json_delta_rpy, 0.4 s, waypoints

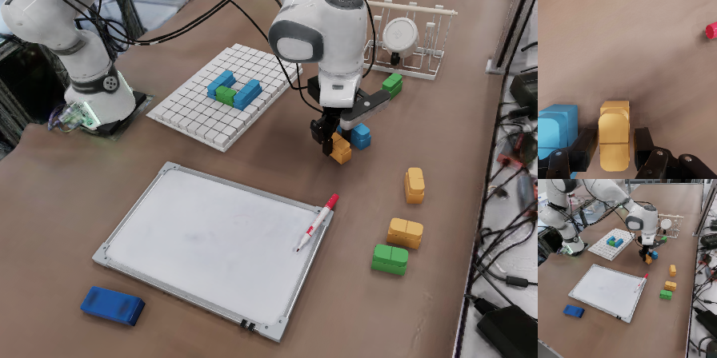R 670 58 33, -1 0 -100, -51 -86 0, 38. Camera 878 -592 740, -35 54 -77, 90 42 -11

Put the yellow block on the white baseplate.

{"arm": {"position": {"x": 3.9, "y": -0.8, "z": -1.5}, "rotation": {"roll": -0.4, "pitch": -0.5, "yaw": 0.5}, "grip": 0.00}}
